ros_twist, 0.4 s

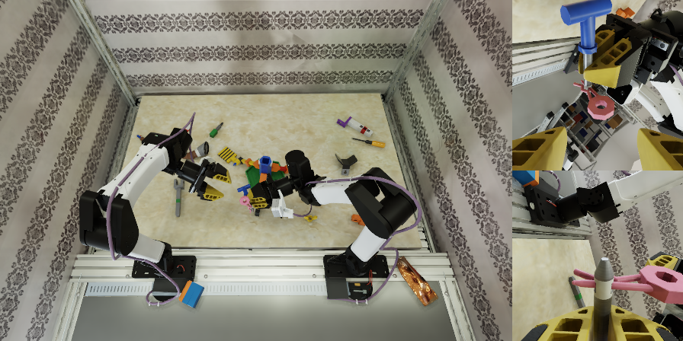R 170 25 162, -35 93 -13, 29 23 93, 9. L 184 104 225, -27 -87 -42, 51 -50 70, 49. Camera -173 -11 966, 49 2 -87, 0 -100 -2

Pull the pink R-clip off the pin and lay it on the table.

right_twist: {linear: {x: -0.002, y: -0.001, z: 0.002}, angular: {x: 0.01, y: 0.00, z: 0.01}}
right_gripper: {position: 0.000}
left_twist: {linear: {x: 0.000, y: 0.001, z: 0.001}, angular: {x: -0.01, y: 0.00, z: 0.00}}
left_gripper: {position: 0.048}
